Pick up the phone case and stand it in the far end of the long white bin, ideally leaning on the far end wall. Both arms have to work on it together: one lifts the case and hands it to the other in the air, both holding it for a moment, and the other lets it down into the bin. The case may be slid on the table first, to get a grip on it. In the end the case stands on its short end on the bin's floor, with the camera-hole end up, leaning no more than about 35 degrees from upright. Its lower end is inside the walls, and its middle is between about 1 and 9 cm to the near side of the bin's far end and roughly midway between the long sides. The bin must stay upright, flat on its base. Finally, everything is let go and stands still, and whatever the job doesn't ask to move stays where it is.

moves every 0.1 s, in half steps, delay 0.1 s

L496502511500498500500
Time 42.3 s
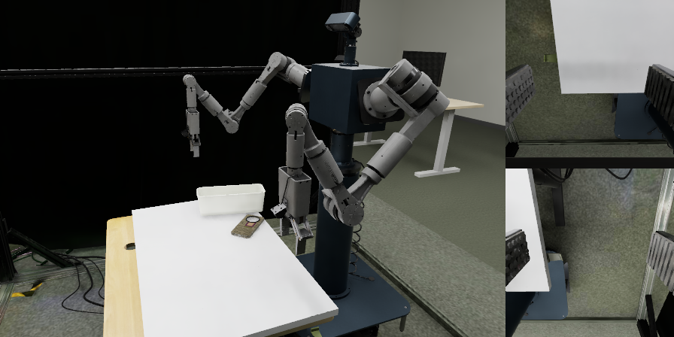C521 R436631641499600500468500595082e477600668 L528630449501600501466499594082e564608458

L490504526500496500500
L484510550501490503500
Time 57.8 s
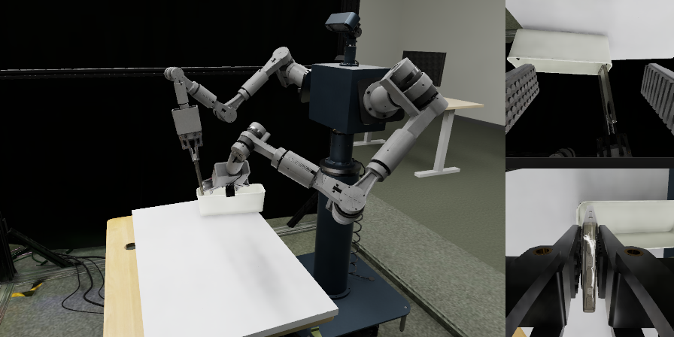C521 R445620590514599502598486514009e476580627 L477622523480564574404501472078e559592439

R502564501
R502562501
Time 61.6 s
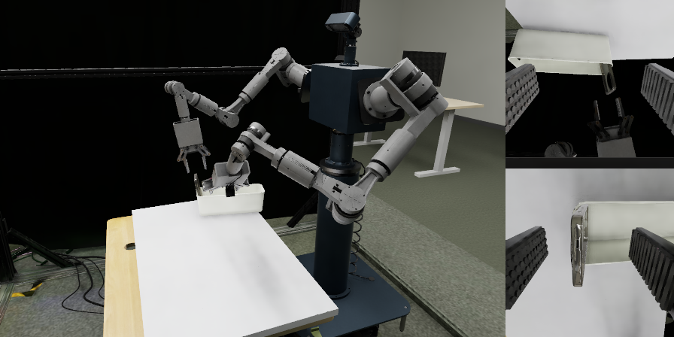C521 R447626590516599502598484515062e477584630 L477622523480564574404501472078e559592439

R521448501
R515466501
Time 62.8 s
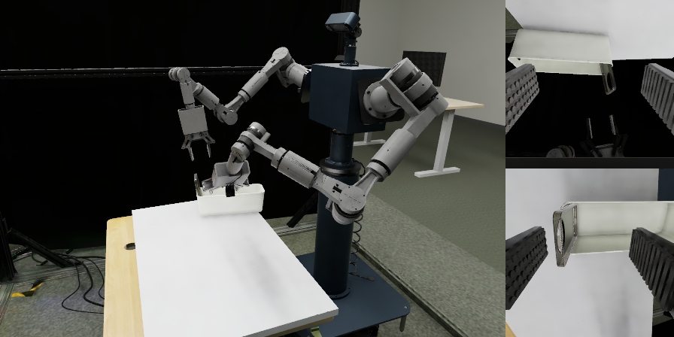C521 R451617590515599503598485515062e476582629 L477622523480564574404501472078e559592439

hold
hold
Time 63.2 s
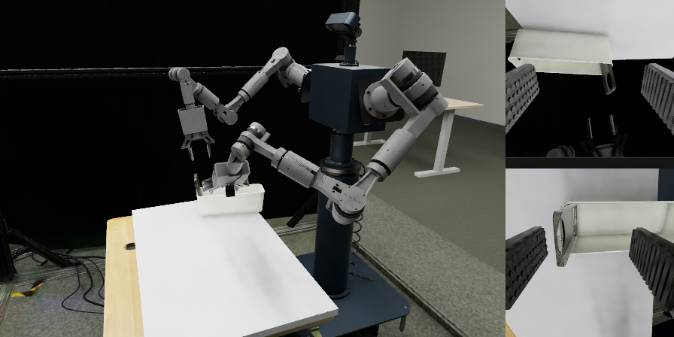C521 R451617590515599503598485515062e476582629 L477622523480564574404501472078e559592439

done
